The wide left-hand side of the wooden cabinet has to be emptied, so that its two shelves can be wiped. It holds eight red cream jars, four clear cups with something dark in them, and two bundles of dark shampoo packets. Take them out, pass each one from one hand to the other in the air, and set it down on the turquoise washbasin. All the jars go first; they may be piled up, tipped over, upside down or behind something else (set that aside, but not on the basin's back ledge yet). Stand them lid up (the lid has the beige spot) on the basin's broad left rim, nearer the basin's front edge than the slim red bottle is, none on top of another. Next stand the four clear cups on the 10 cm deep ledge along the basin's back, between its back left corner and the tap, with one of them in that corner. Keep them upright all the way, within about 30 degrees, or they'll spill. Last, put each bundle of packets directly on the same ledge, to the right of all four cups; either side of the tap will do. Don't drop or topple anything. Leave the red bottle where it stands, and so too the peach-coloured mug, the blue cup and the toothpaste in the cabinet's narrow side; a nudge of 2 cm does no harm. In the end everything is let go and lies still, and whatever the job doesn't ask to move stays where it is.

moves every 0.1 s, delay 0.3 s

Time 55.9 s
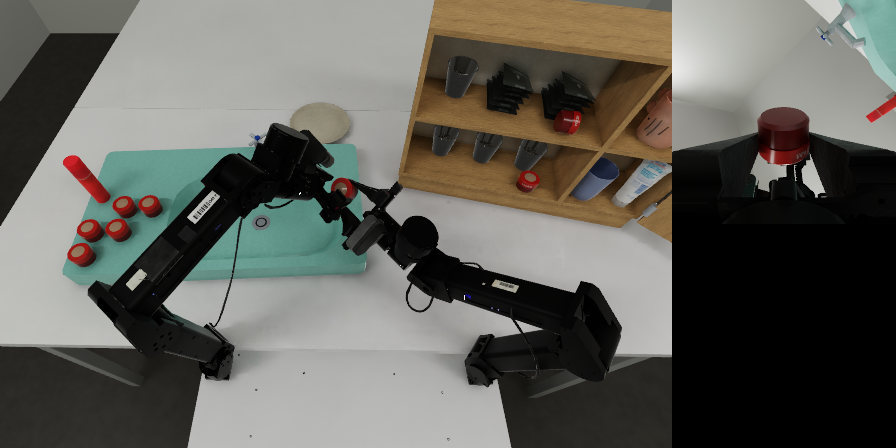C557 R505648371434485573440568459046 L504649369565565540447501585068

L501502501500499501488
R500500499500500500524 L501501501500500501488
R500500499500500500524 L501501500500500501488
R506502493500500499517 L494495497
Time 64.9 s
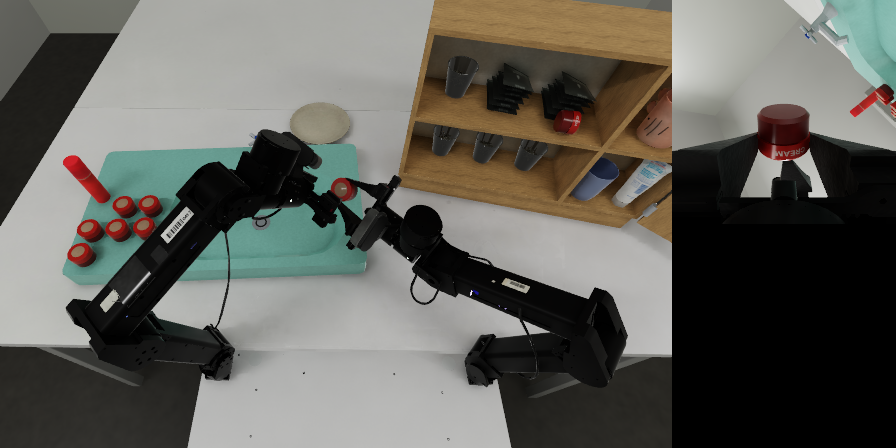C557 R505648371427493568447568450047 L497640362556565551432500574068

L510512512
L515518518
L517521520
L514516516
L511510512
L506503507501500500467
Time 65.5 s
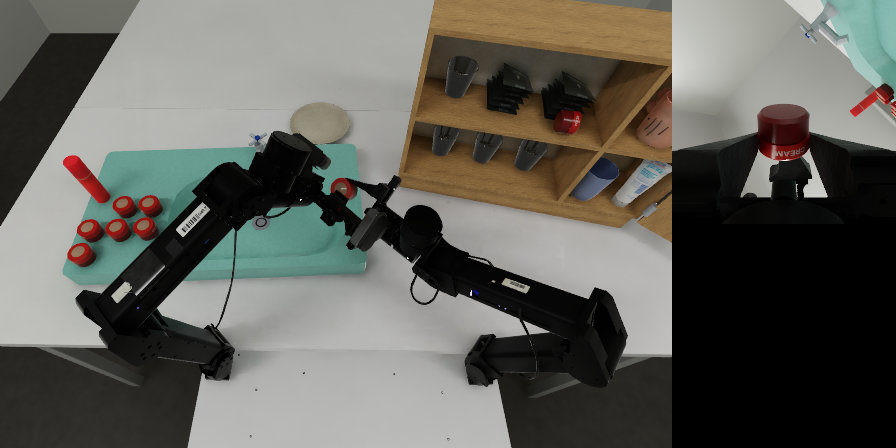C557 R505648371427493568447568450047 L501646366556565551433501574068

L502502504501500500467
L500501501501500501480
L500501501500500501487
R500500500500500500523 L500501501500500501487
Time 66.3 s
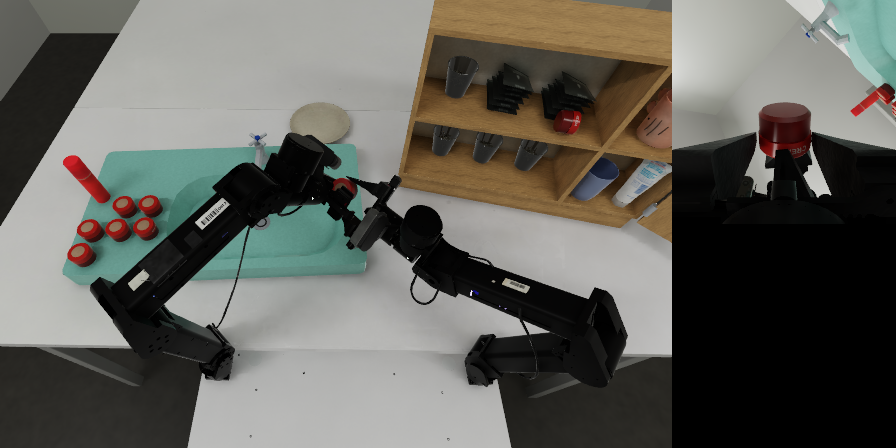C557 R505647371427492568446568451060 L505650370556565551433500574048

R540507484496505501500 L456486484496490498490
R554504495493511505500 L440499487492483498490
R561502506490516508500 L434512491488479499490
R567501515487519510500 L430520493486476499490
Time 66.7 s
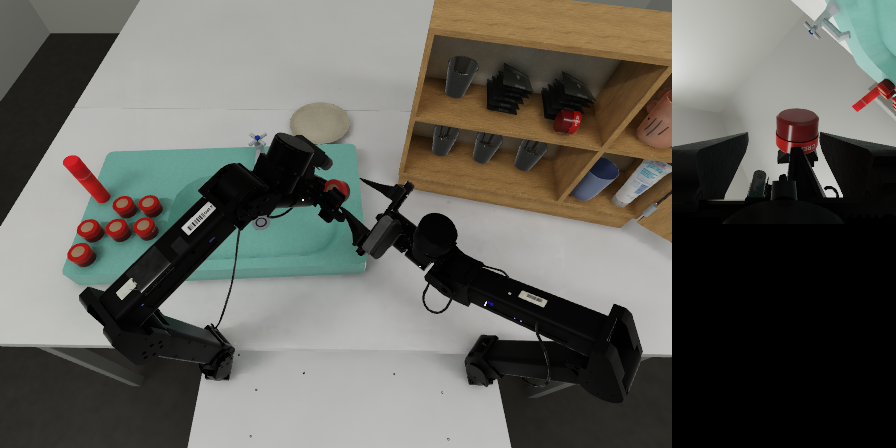C557 R512646365428490569444567451069 L498646366555566552430501572048

R567501517486519511500 L431520493486476498490
R567502517486519511500 L431520492487476497490
R567500516486519512500 L431520491487476497490
R567499515486518512500 L432520491487477497490
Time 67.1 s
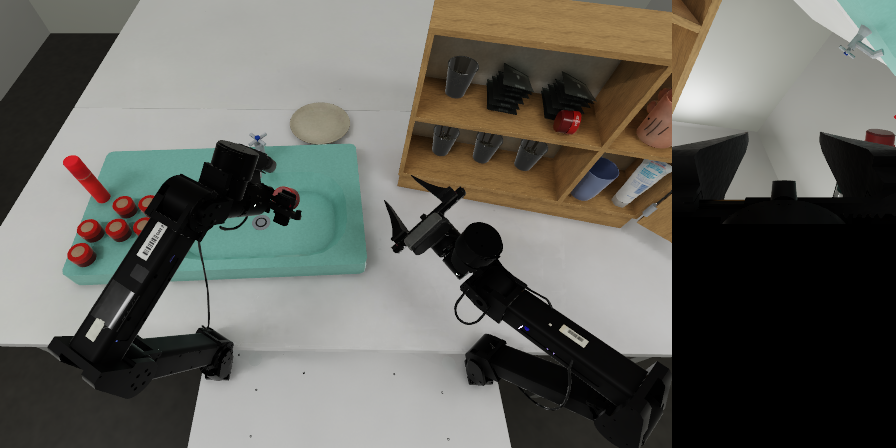C557 R537643367446489583427554459069 L472650363540572556413510548048

R566500515486518512500 L433520491487477498490
R565500515486518513500 L434519490487478498490
R565499514487518513500 L434520490487478498490
R565500514487518514500 L434519491487479497490
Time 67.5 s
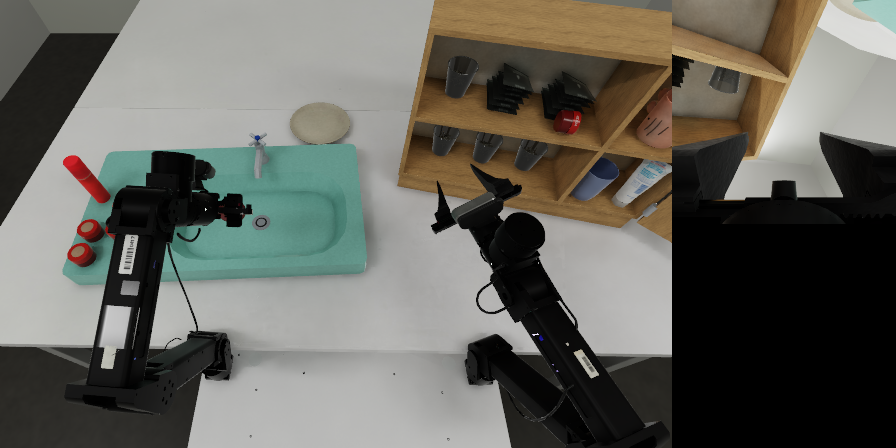C557 R565640374472495596410536476069 L444657361523581555403518513048

R565499514487518514500 L434517492488478497490
R564499515487517514500 L435517492489478497490
R564500515487517514500 L434517491488478498490
R557502518489515512500 L433518491488478498490
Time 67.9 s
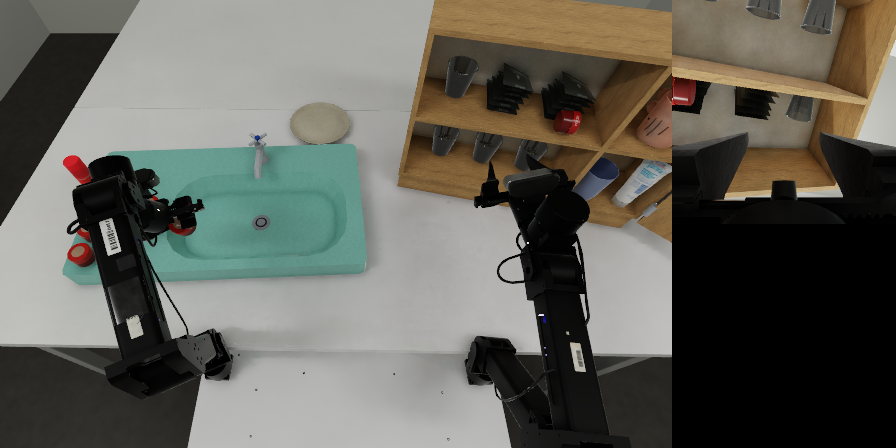C557 R592637379499506600402518498069 L417665358508589544405520478048

R551504522490514511500 L434518491488477498490
R533506521493508507500 L441519492489478498490
R520507518495505504500 L446520493489480498490
R507505509497501502500 L465526495491486497490
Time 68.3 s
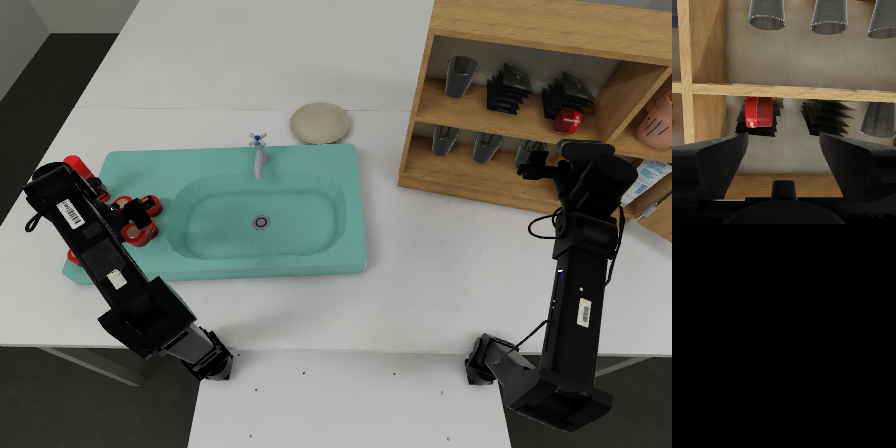C557 R616635386519520596402503519069 L390673356500595531416517448048

R503504503 L481532497493492495490
R501503500 L495526498495496495490
R501504500 L498519499497498496490
R501505499 L501509499
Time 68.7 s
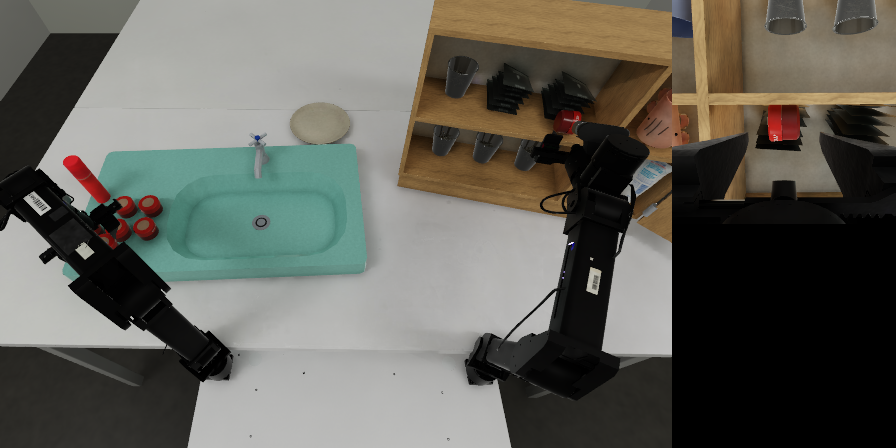C557 R623636392523525594403499524069 L373682354497598518430511429048

R500505499 L501504499
R500504500 L501501498
R500503500 L502501498
R500502500 L502501498
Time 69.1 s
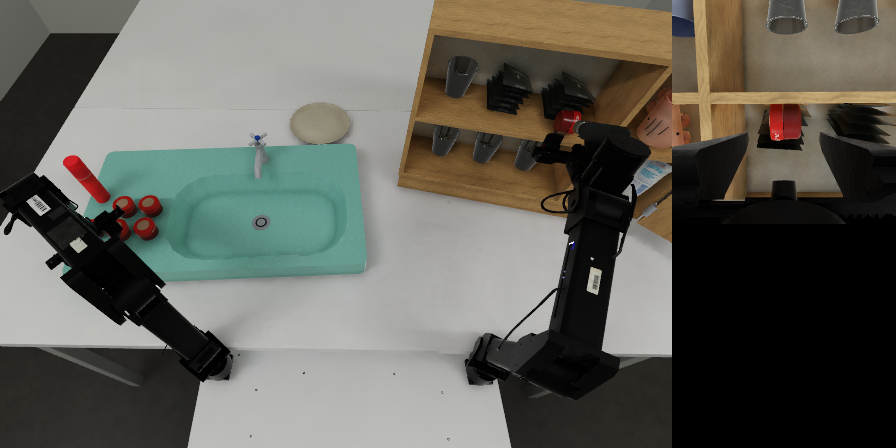C557 R623636392523525594403499525069 L371688354500599515432511428048

L502501498
L502501498
L502501499
L501500499
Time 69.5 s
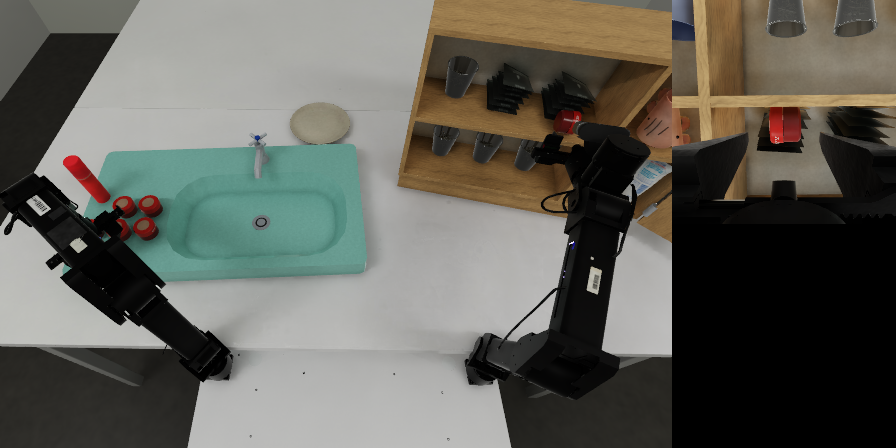C557 R623637392523526594403498524069 L371688354500599515432511428048

hold
hold
hold
hold
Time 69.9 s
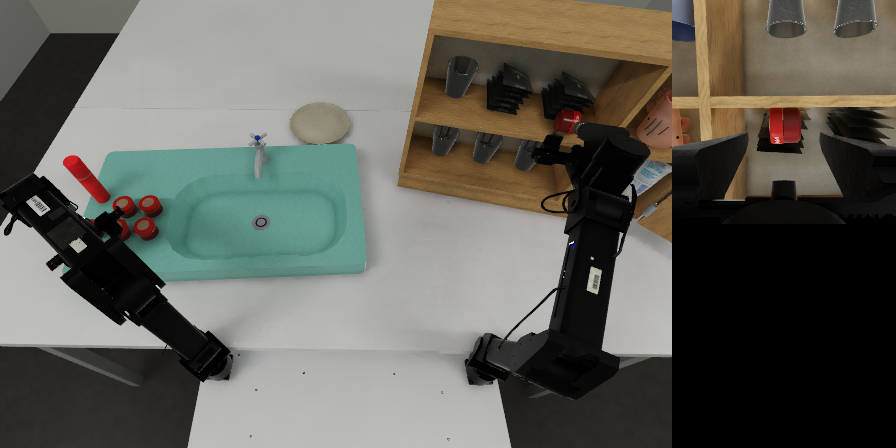C557 R623637392523526594403498524069 L372688354501599514432511427048

R502501510 L500500501500500501514
R504501519 L500500500500500501514
R507500528 L500500500500500501511
R509496532
R508496527 L500492500501500501500
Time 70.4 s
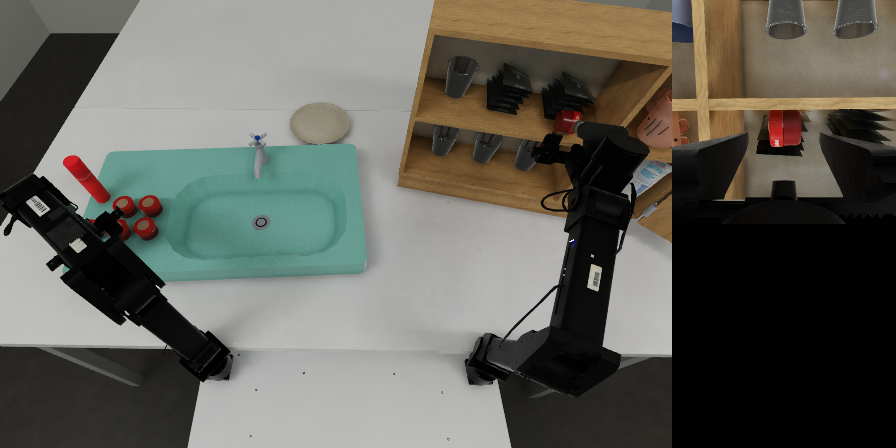C557 R623638394522527594403498524069 L372688354501599514432511427055

R505496519 L499483499501500502500
R503495509502501500460 L510471500506507505507
R502495504502501500460 L521464500509513507507
R501496502502501500467 L535468503512523507500
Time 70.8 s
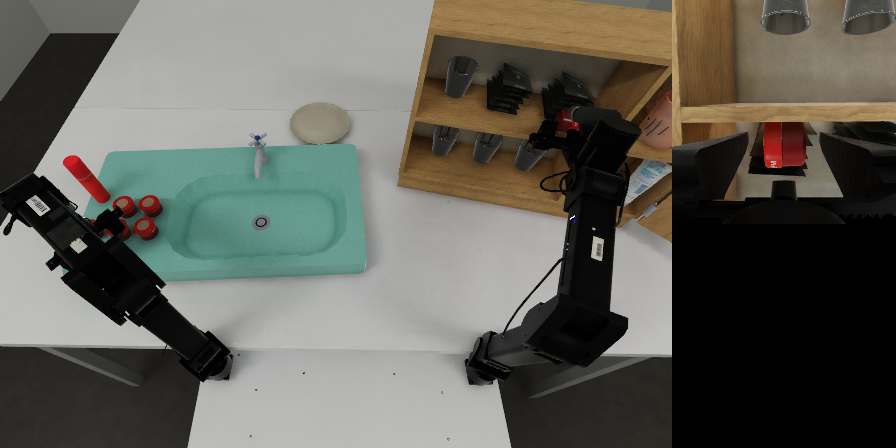C557 R626639405522528593403499523069 L372687354500599515432511427061

R501496502501501500487 L543477505512529507500
R500491496501501500488 L546484507513532507500
R498486490501501500488 L546485508514533507500
R493487471502501499488 L546486509514533507500
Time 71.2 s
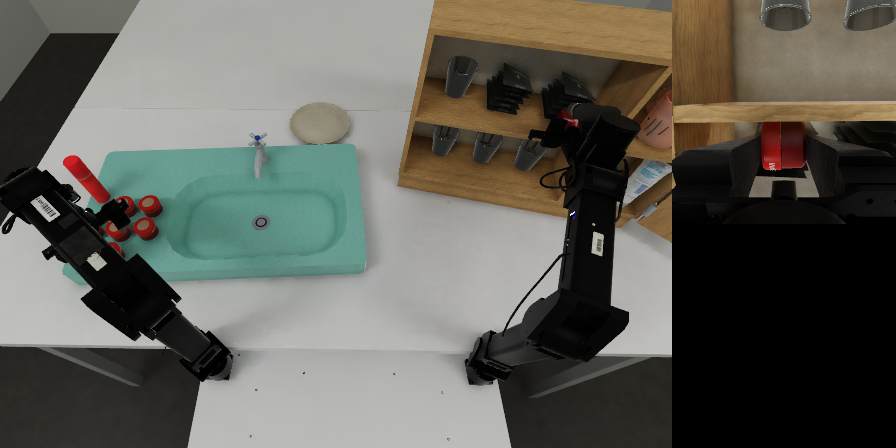C557 R626639406522527594403499523036 L380675354495596527419512443067

R490488455 L547486509514533507500
R481493450504498494490 L547485508515533507500
R473496454505495490490 L547485507515533507500
R460499467509491480490 L547485507515533507500
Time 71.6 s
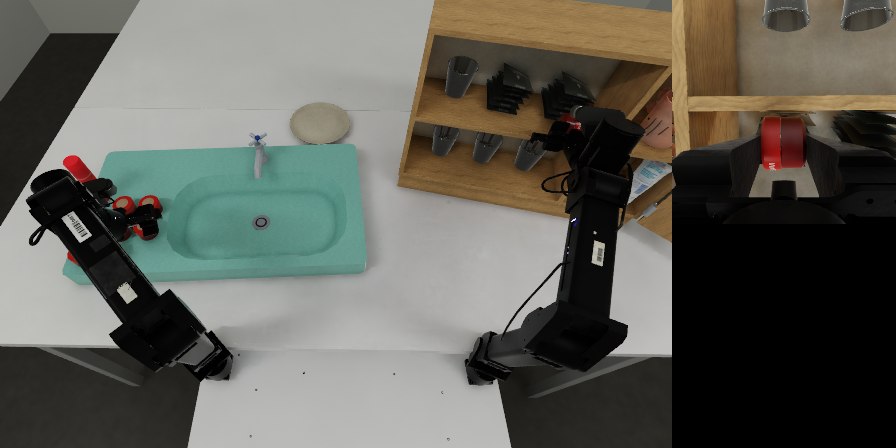C557 R625637402523528593403499524036 L396670356501591542404512476067

R452497478514489472490 L547485508514533507500
R451496486516488468490 L548485507514533507500
R454493488517489467490 L549485506515533507500
R454492489518490467490 L548485506515532507500
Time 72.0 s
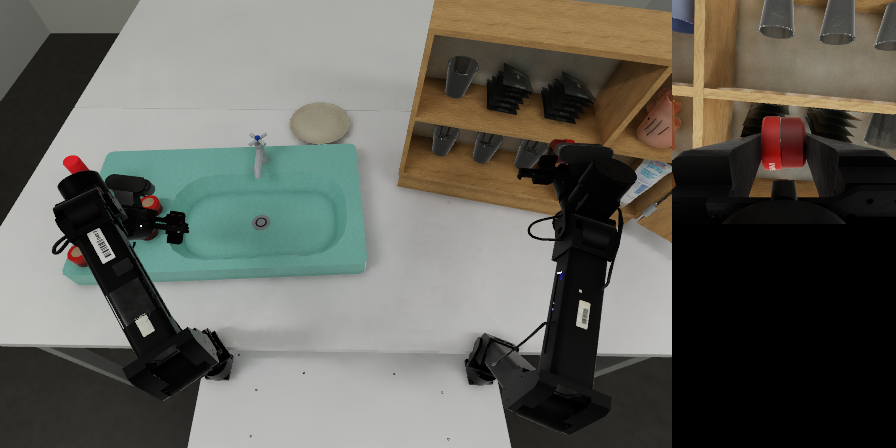C557 R612638383519518597402513517036 L416664359515581556403502524067

R453494489518490468490 L548485506515532507500
R454494488518490468490 L548485506515532507500
R454494487518490468490 L548484505515532506500
R453495487518490468490 L547484505515532506500
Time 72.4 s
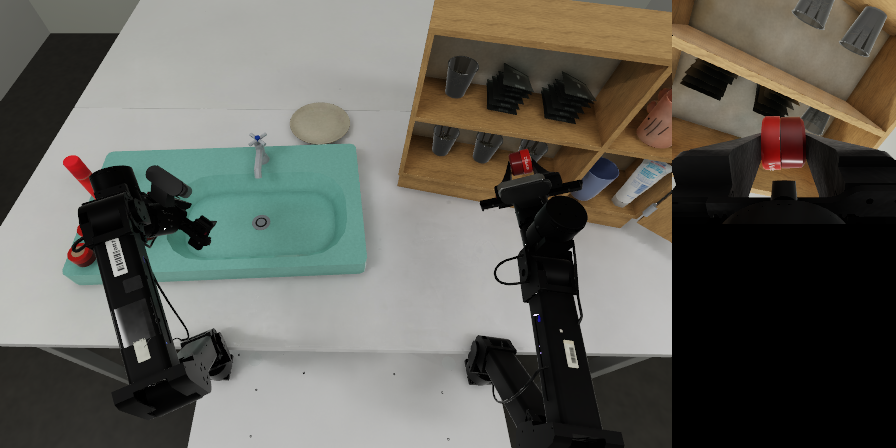C557 R592639379504496600413548505036 L434658361532573560421486560067

R453496487518490468490 L547483505515532506500
R453496486518490469490 L548483505515532507500
R452497486518489469490 L548483504515532507500
R451498487517489469490 L547484504515532506500
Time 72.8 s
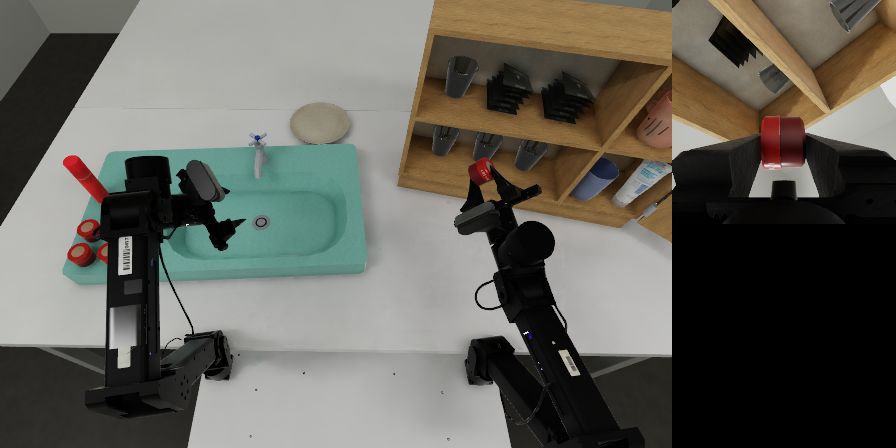C557 R573641375482480596438578505036 L453653363551567554453468583067

R451500487517489469490 L547485504515532506500
R451500486517489469490 L547484503515532506500
R452501486517489469490 L547484502515532506500
R452501487517488469490 L544486501513531506500
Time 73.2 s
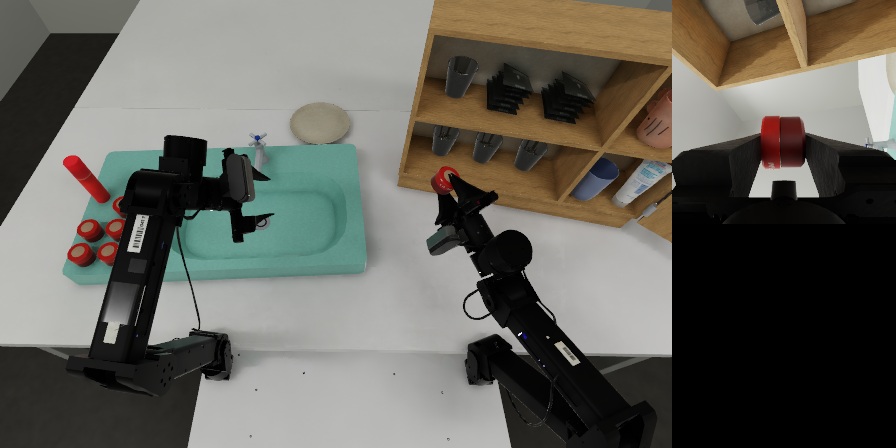C557 R553642371458474587471595514036 L471648364565564542493451587067

R451502488517488469490 L542489500512529506500
R449504489516489469490 L530493498509522504500
R448504490516489469490 L519496497505515502500
R448503498514491473490 L509497497502508501500
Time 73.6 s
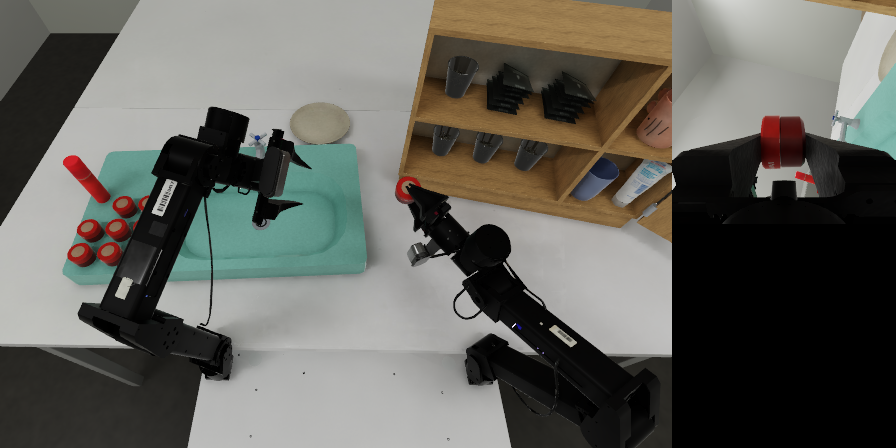C557 R536644367438479576502596528036 L486642366572563528526438574067

R448503506512492478490 L504499497500504500500
R461501511507496488490 L501500497
R476498512504499495490 L501500497
R490494508 L502500498
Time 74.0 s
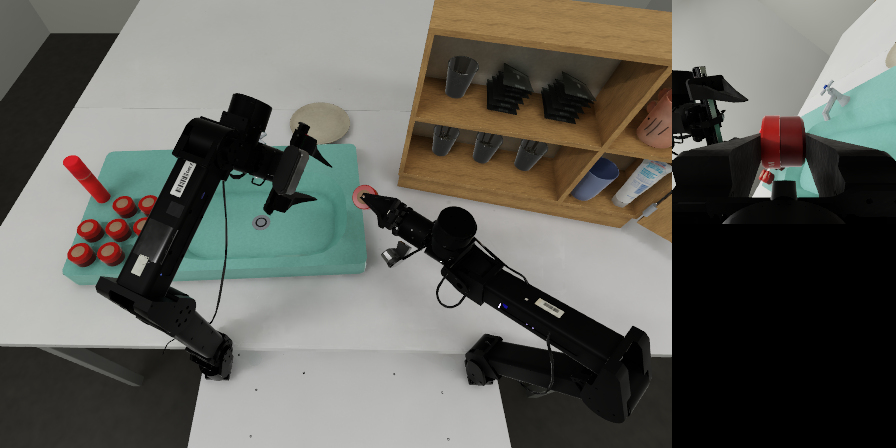C557 R512647364420497560533581549036 L495640367574565518543433561067

R497493503 L502500498
R500492500 L501500498
R500493500
R500493500
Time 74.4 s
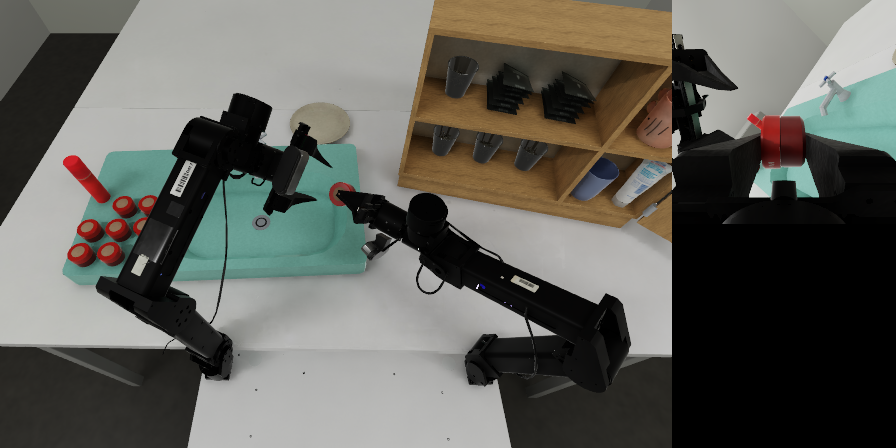C557 R503649368419502558539576552036 L495640366574565518543433561067

R500493500
R500495500
R500497500
R501498500
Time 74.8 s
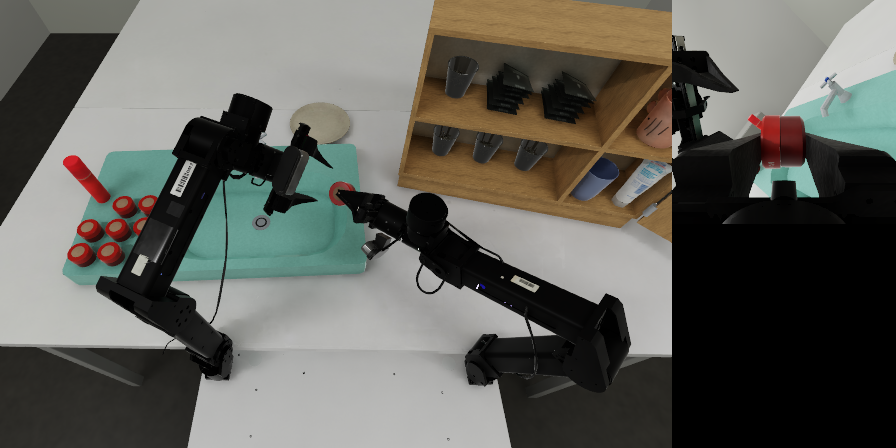C557 R503649368419501558539575553036 L495640366575564517543433561067

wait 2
L507507501
L514513503
L521518506501499499500
L524520508502498499500
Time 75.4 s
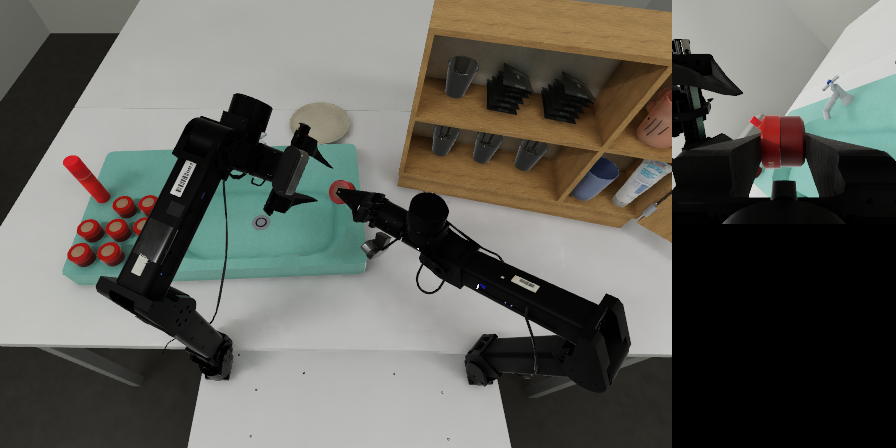C557 R503648368419500558539575553036 L496641366575564517544434561067

L520515508503497500500
L514509508503497500500
L506503506502498499467
L502500504501499500467
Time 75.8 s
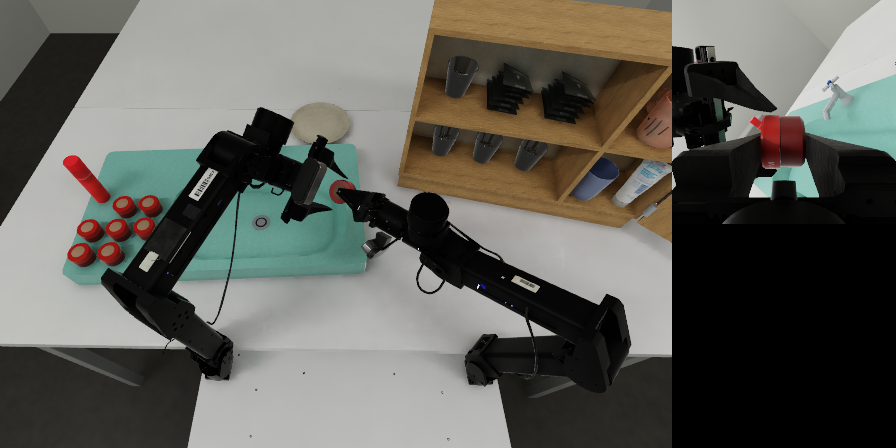C557 R503648368419500558539575553036 L503649366575564515544434561067

L500499503501499500480
L500500502500499500489
R500499501500501501523 L500500502500499500489
R501499501500501501523 L500500502500499500489
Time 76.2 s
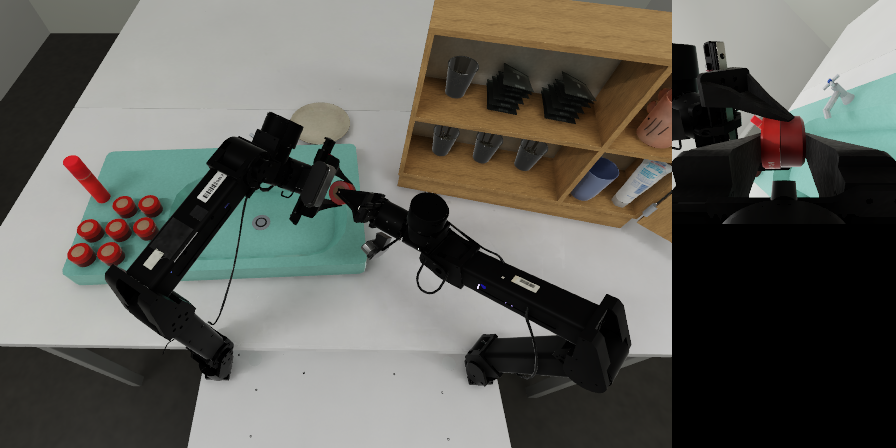C557 R503648367418500558538575553036 L506650367575564517543433560047

R507500495500500500516 L493494500
R513505489 L487488498
R526511489494502505524 L471486495499492497490
R535516490490504512524 L459486491497485494490
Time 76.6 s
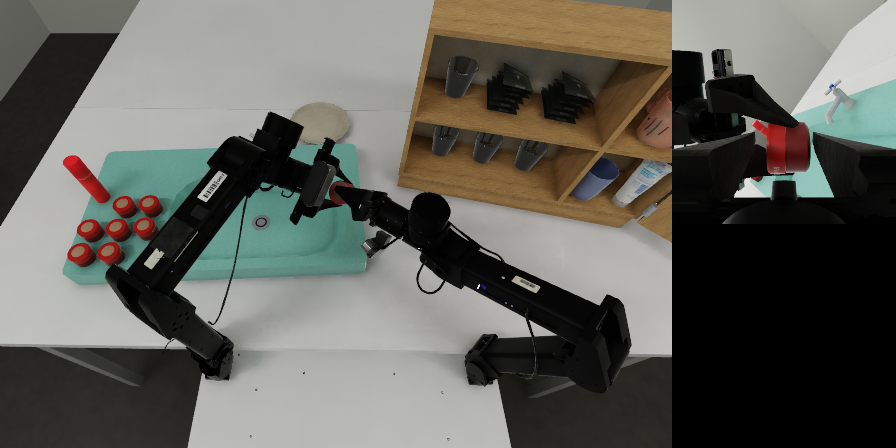C557 R504646368419498559537575554056 L506650368575564517543434561047

R536518500486507521514 L453494492494476492490
R532517509484508527500 L455503494492471490490
R529517515483509531500 L456508497492468489490
R528515517483510532500 L457508500493467489490
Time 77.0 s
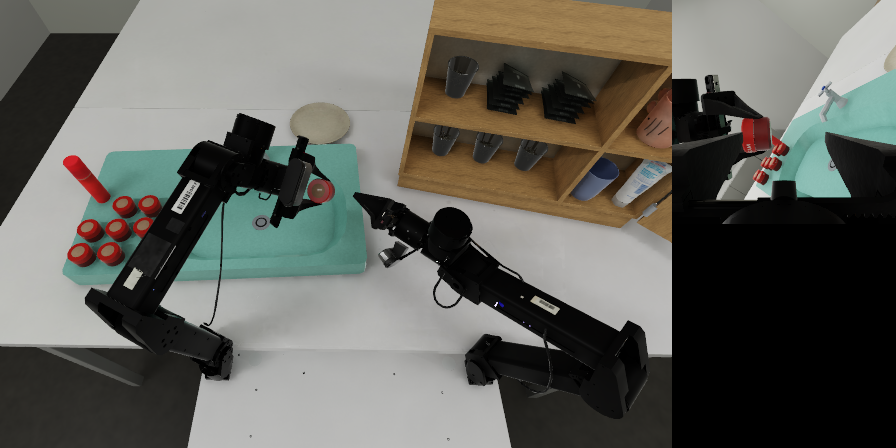C557 R515649364423493563531582547080 L493647366573563526532434568047

R528514518483510532500 L457508501494467489490
R528516519482510532500 L457508500493466489490
R528517518482510532500 L456508500493466490490
R529518518482510532500 L456508500493466490490
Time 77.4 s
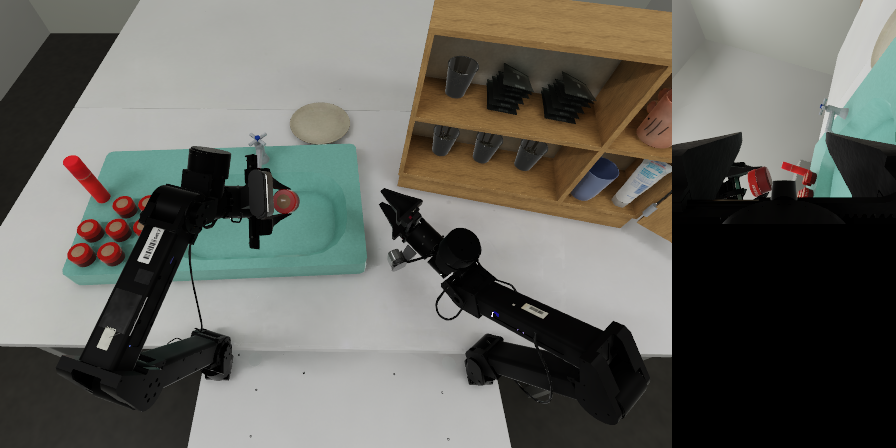C557 R527655370437481575502596527081 L475652363565559548493442581047

R529519518482511532500 L455510499494466490490
R528520518483511532500 L455510498494467490490
R529521519482511532500 L454509498494467490490
R529522519482510532500 L454510497493467490490
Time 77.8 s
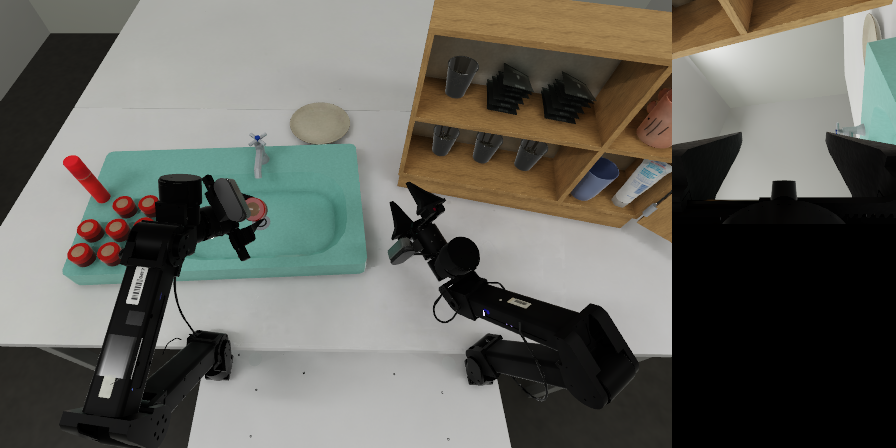C557 R538661377457476587466594509081 L458657362547559566452454575047

R528523518482510532500 L454511496493466490490
R527525518481510531500 L454511496493466490490
R527525518481510531500 L454511496494467491490
R527527518481510531500 L454511496494467491490
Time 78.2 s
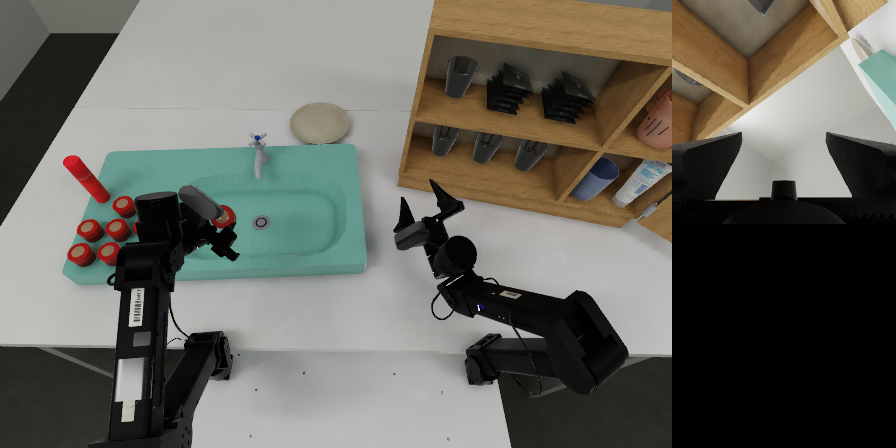C557 R549667384479482596432573499081 L441662361524562575420469551047

R526528519481510531500 L454511496493467491490
R526528520481510531500 L453511495493467492490
R526528525481510530500 L453511495493466492490
R526529529481509530500 L453509495494466492490
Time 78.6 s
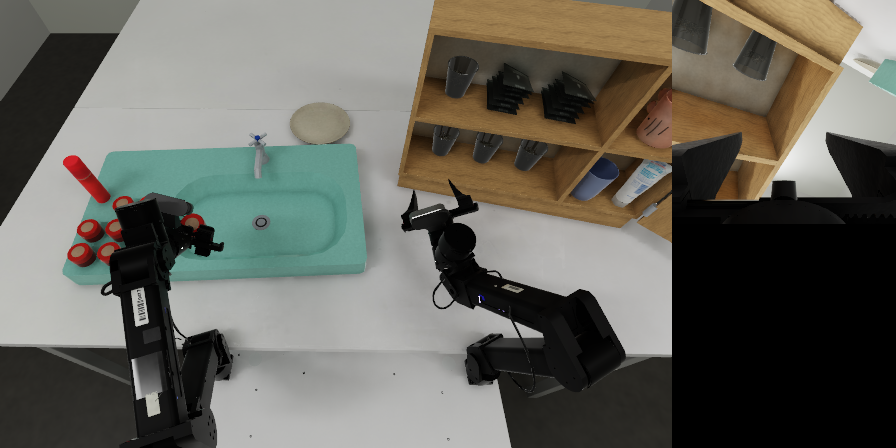C557 R561673392496497600408540498081 L424668359500569572402484515047

R517524537486505520500 L453509495494466493490
R510519543491501511500 L453510494494467493490
R503513536495499504500 L454512495494467493490
R501509526497498501500 L454515495494468494490
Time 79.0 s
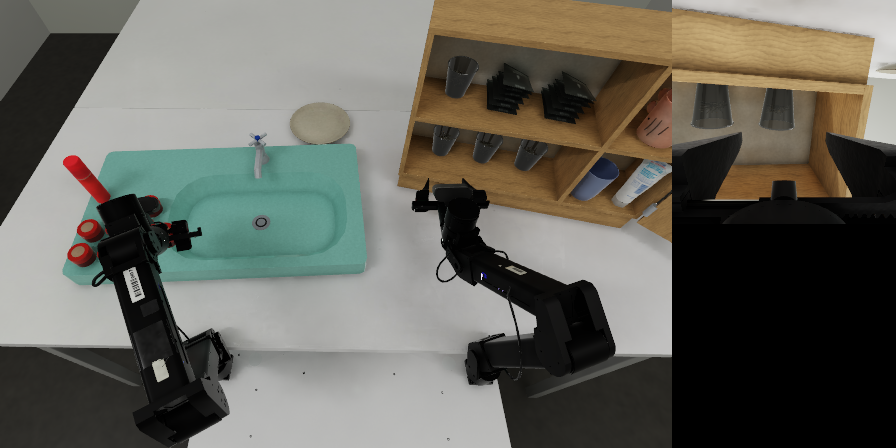C557 R572681403508517598400505507081 L407675357480579558404496473047

R499507513 L467521498497478497490
R499506504 L478524501499487500490
R498505500 L488519504501495501490
R498505500 L491513504502498503490
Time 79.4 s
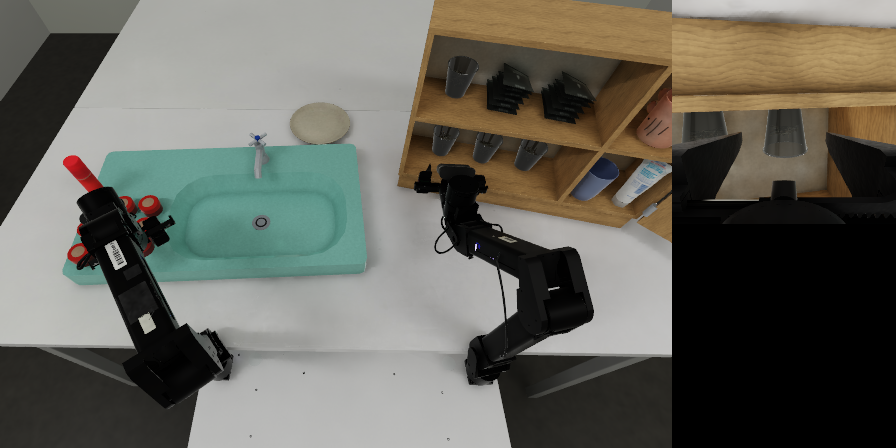C557 R574684415508522597400498508081 L391683354470587539421501438047

R498505500 L493503504502499504490
R498505500 L494498503502499503490
R498505500 L495495502501499503490
R499504500 L495496502501500503490
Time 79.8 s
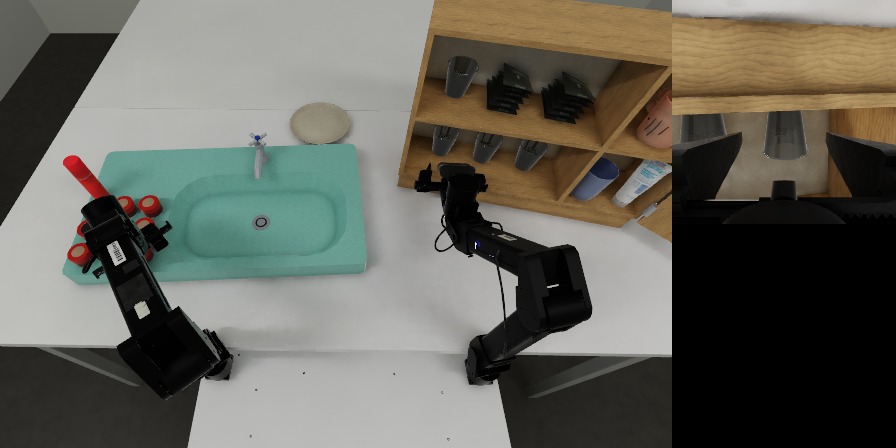C557 R574684416507522597400498508081 L388691355470588535426501433047

R499503500 L496496502501500503490
L496495502501500503490
L497496501
L498497501
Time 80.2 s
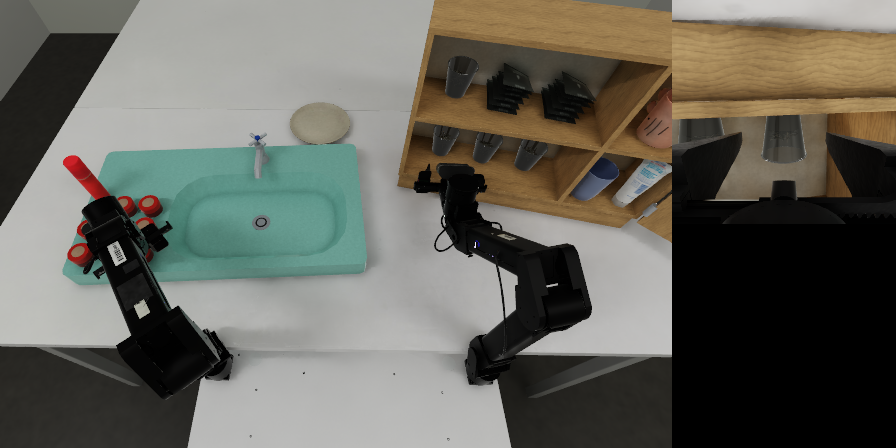C557 R574685416507523597400498507081 L388691355469588536426501433047

L498497501
L499498501
hold
hold
